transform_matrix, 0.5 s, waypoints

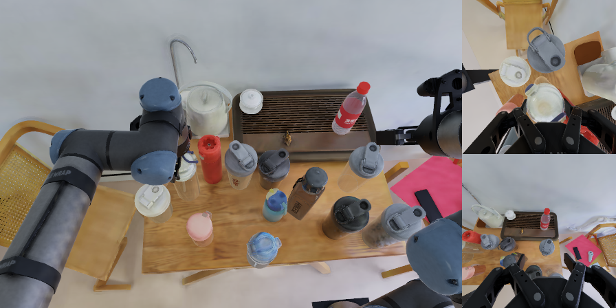R 371 -365 417, 49 -1 -87, 0 -100 1, 88. L 440 122 200, -1 1 -100, 94 -34 -1, 79. Camera 63 13 997, 45 -3 -89, -7 -100 0
right matrix: 0.872 -0.002 0.490 0.371 0.005 -1.000 -0.012 -0.365 0.490 0.013 -0.872 0.417; gripper: 0.088
left matrix: 0.339 0.941 -0.008 0.440 0.941 -0.339 0.006 0.122 0.003 -0.010 -1.000 0.200; gripper: 0.079

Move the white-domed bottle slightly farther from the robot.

left matrix: 0.339 0.941 0.001 0.440 0.941 -0.339 0.005 0.122 0.005 -0.001 -1.000 0.213; gripper: 0.039
